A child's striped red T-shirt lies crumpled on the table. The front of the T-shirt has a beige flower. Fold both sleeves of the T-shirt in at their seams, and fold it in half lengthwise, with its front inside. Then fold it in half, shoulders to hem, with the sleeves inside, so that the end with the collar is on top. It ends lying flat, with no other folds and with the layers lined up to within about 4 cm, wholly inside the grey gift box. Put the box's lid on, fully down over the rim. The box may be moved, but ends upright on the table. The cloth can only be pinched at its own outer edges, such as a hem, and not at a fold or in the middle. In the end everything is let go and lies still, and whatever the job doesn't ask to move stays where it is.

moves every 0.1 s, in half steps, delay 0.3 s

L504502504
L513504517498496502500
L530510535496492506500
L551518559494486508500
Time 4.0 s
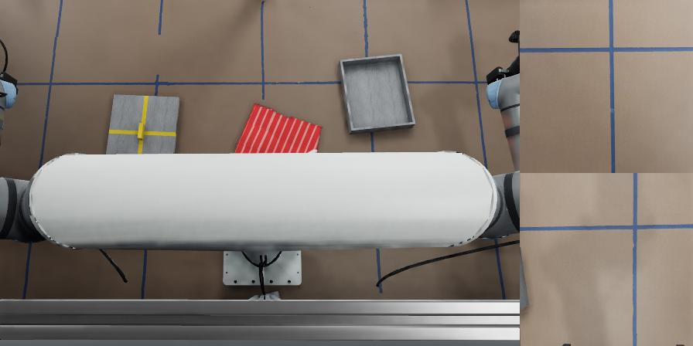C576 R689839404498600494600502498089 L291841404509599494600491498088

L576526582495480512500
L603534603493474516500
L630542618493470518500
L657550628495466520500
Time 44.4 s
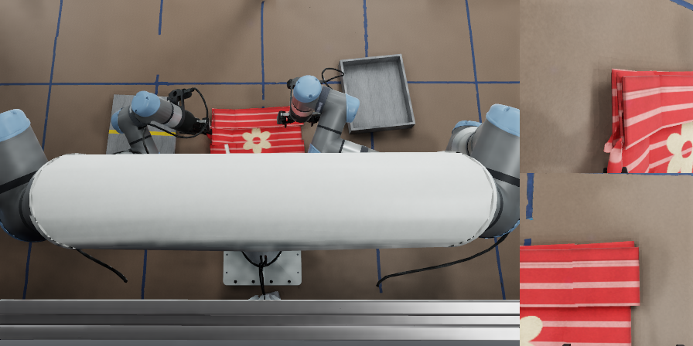C576 R531882391500600500600500504089 L451889387553585500584447503011

R504510500500500500460
R506520498500500500460
R508528498500500500460
R512532495
R512532495500500500460
R510532495500500500474
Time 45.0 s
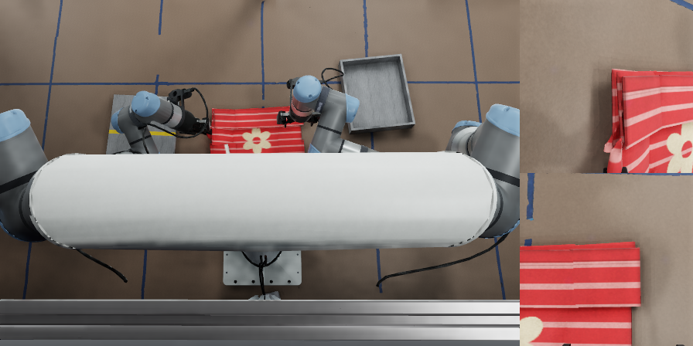C576 R531883391500600500600500504083 L451889387553585500584447503011

R510530495500500500487
R510528495500500500487
R508524498500500500495
R508522498
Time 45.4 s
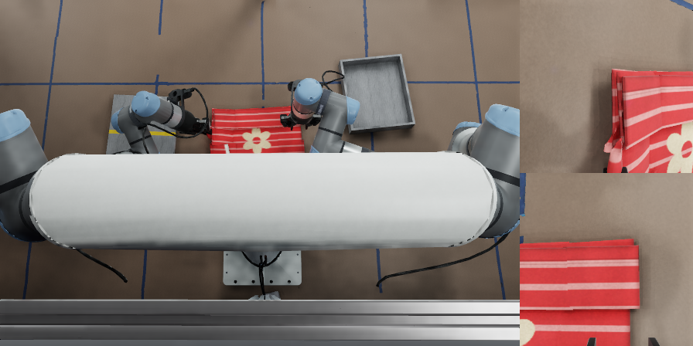C576 R532886390499600500600501504045 L451889387553585500584447503011

R508520498
R508518498
R508516498
R506516498
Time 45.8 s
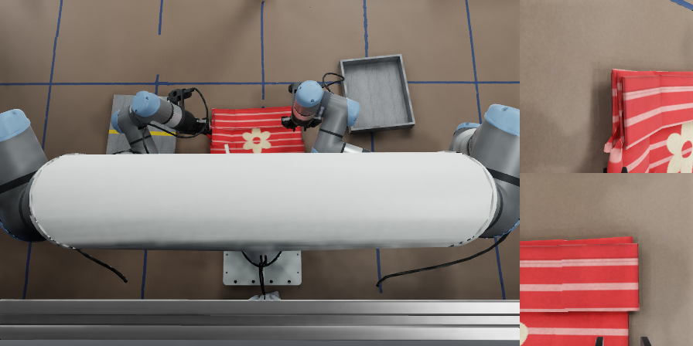C576 R532889390499600500600501504036 L451889387553585500584447503011

R506512498
R504512498
R504510498
R504510498
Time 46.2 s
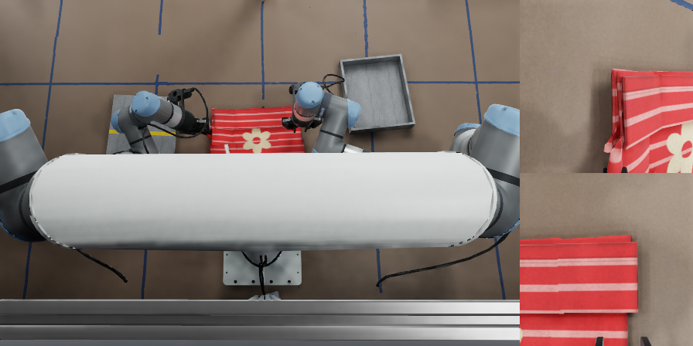C576 R533891390499600500600501504036 L451889387553585500584447503011

R504510498
R504510500
R502510500
R502510500
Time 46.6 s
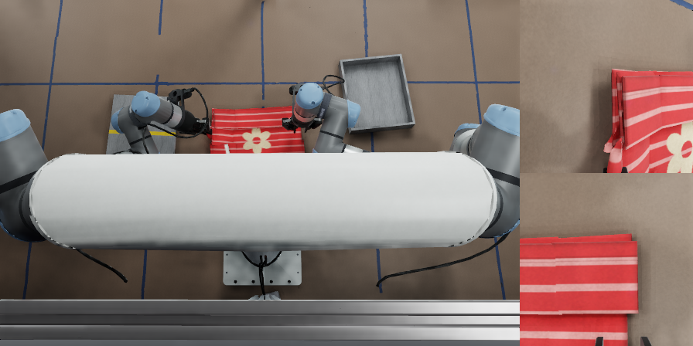C576 R533892390499600500600501504036 L451889387553585500584447503011

R502510498
R502510498
R502510498
R502510500
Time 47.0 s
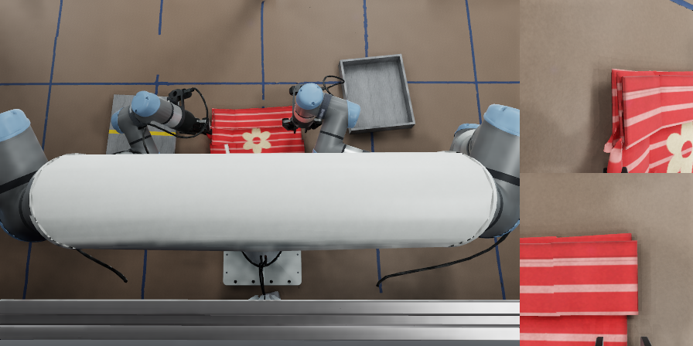C576 R533893390499600500600501504036 L451889387553584500584447503011

R502510500
R502508500
R502504500
hold
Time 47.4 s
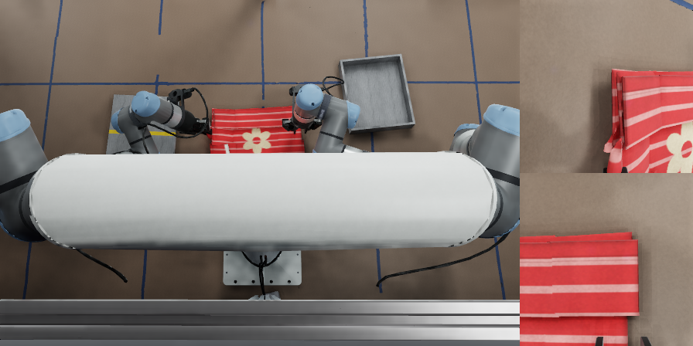C576 R533894390499600500600501504036 L451889387553584500584447503011

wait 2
R502504498
R502506498
R502506498
R502506498500502498500
R502508498
R502508498
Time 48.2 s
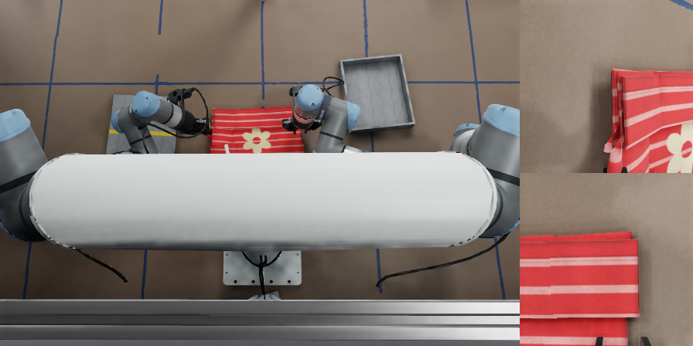C576 R533895390499600500600501504036 L451889387553584500584447503011

R500508500
R500508500
R498506500
R498506500
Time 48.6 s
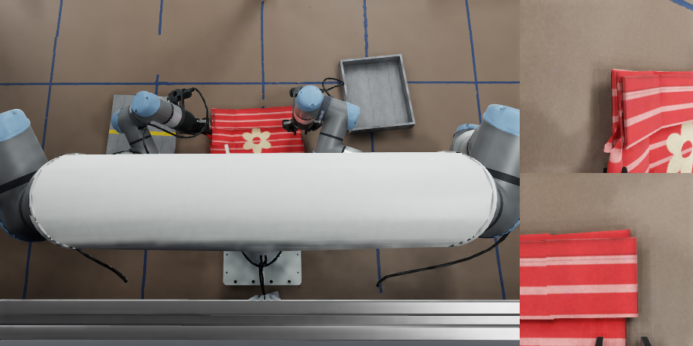C576 R534896390500600500600500503036 L451889387553584500584447503011

R496506500
R498506500
R500500500
R500500500
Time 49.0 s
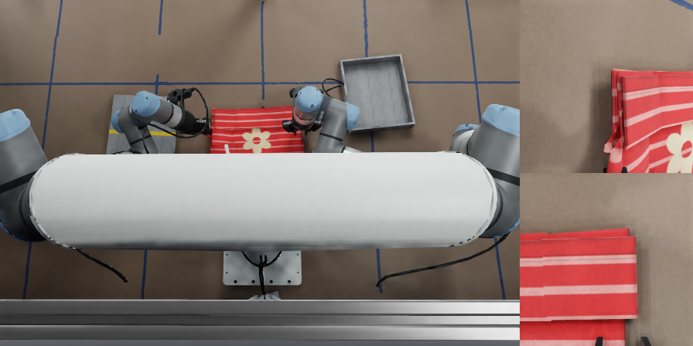C576 R534897390500600500600500503036 L451889387553584500584447503011

hold
hold
R500496500
R500494500
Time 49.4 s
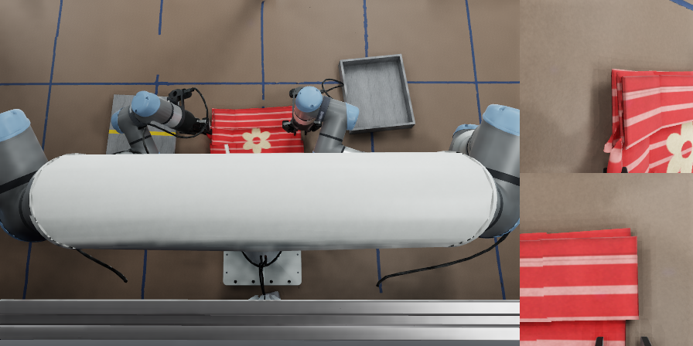C576 R534897390500600500600500503036 L451889387553584500584447503011

R500494500500500500464
R500494500500500500464
R500496500500500500464
hold
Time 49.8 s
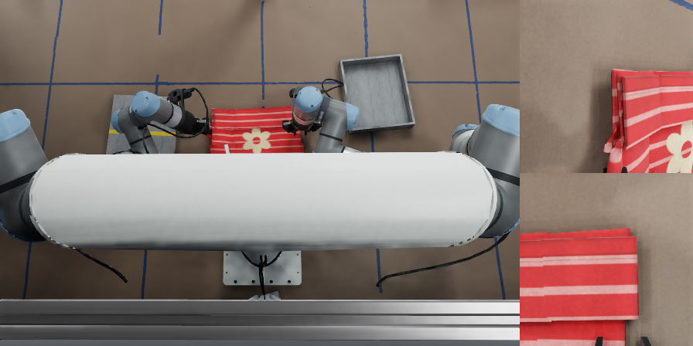C576 R533897389500600500600500503036 L451889387553584500584447503011

R502498502500500500477
R502498502500500500489
R502500502500500500489
R500500502500500500489
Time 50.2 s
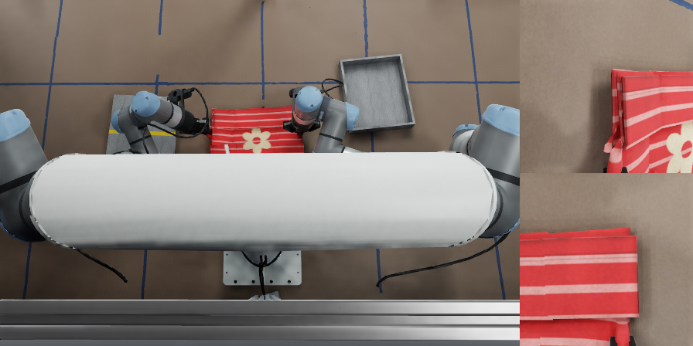C576 R533897389500600500600500503012 L451889387553584500584447503011

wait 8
R504490500 L506498500
R508480500500500502490 L512498499500500502490
R514470499500500504490 L518496501
R520462499 L526494501500500504490
R524460499500500506490 L530494502
R524456499 L532494502500500504490
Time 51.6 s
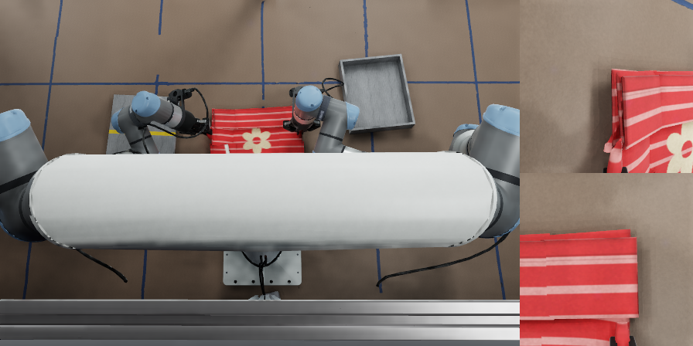C576 R533896390500600500600500503012 L451889387553585500585447503011

R526456499500500506490 L532494502
R522464499 L526496503
R522466499 L528496503500500504490
R524466499498500504490 L532496502
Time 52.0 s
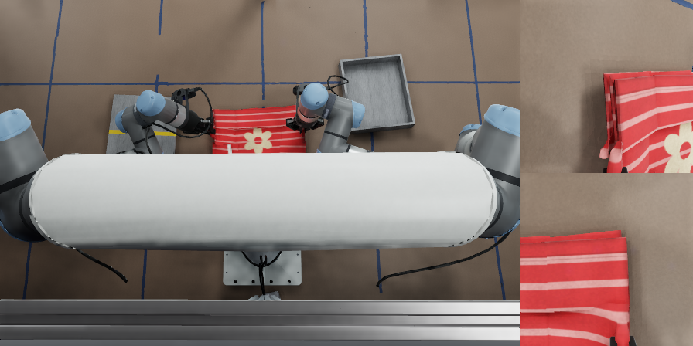C576 R536891390498600500600502503012 L455888387552586500585448503011

R526464499 L536494502
R530462500498500504490 L538494500
R530460500500500506490 L540494500500500502490
R530460500 L540494500
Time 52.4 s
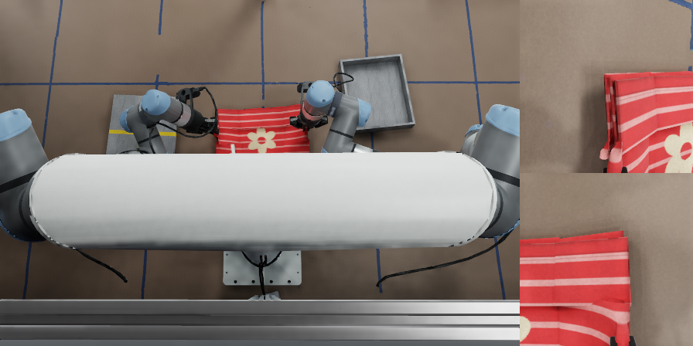C576 R538886390496600500600504503012 L458888387551586500586449503011

R532460498 L544494502500500502490
R532462498500500506490 L546496502
R534462498 L548496502500500502490
R536462498 L548496502
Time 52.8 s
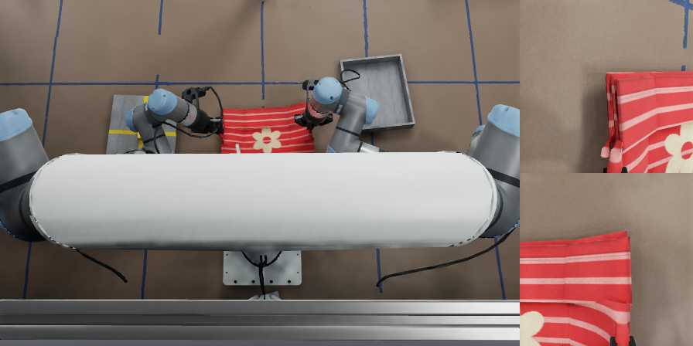C576 R541882390494600500600506503012 L462887387550587500587450503011

R534464500500500506490 L546498502
R532466500 L544498502500500504490
R528472499 L536498500
R524474499 L534500500
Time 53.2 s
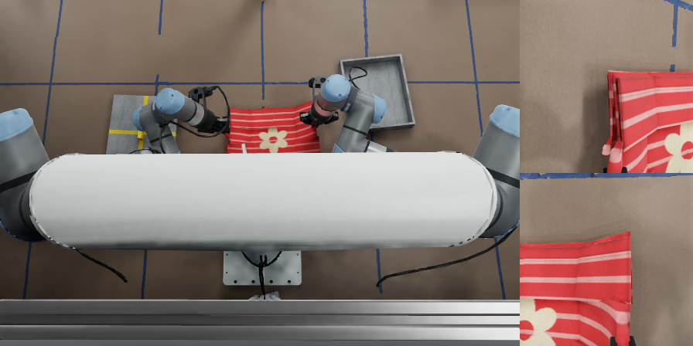C576 R545877390491600500600509503012 L468887387549587500587451503011

R524476499500500504490 L532500500
R522476499 L530498500
R522478499 L528500501
R520480499 L526500501
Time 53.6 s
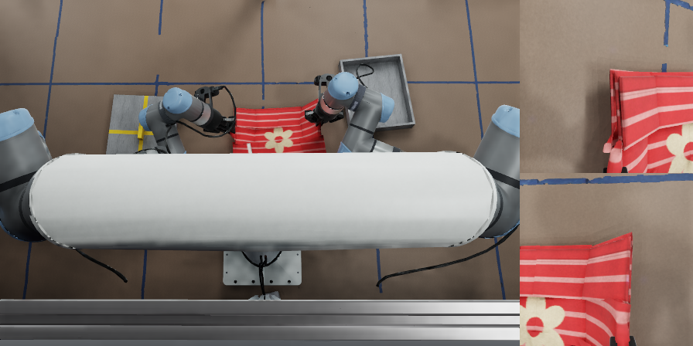C576 R548874390490599500599510503012 L472886387548588500588452503011

R518480499498500502490 L524500501
R518482499 L522500501
R518484499 L522500501
R516486499500500502490 L520500501
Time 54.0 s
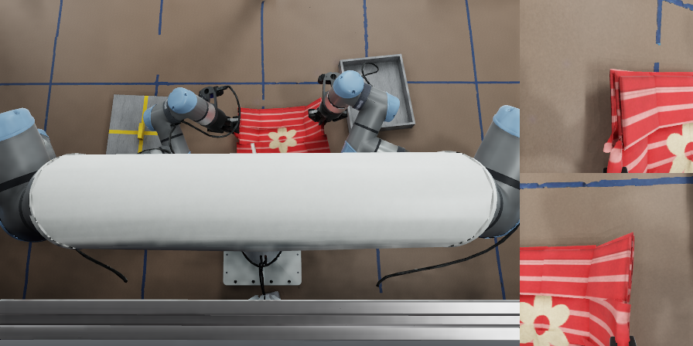C576 R550871390488599500599512503012 L476886387548588500588452503011

R514488499 L518500501
R512490499 L516500501500500502490
R510490499 L514500501
R510490499 L512500501
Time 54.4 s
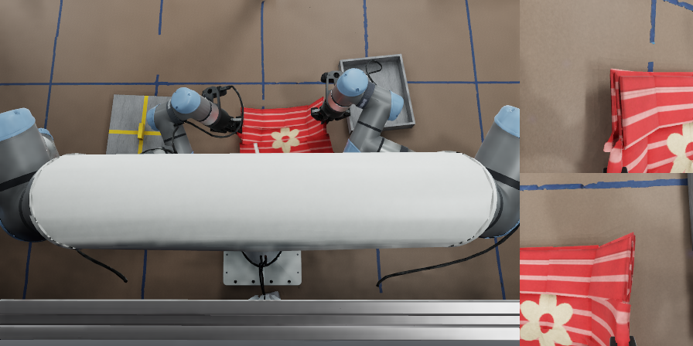C576 R552869390488599500599512503012 L478886387548588500588452503011

R510492499 L510500501
R510492499 L510500501
R510492499500500502490 L510500501
R510494499 L510502501
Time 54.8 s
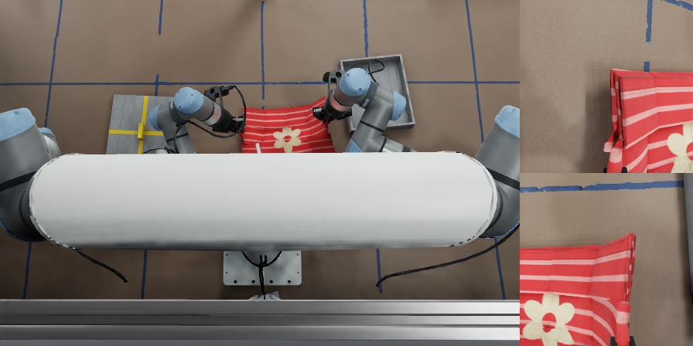C576 R553868390487599500599513503012 L480886387547588500588453503011

R508494500 L510502501
R508492500 L508502502
R508492500 L508500502
R508492498 L508500502
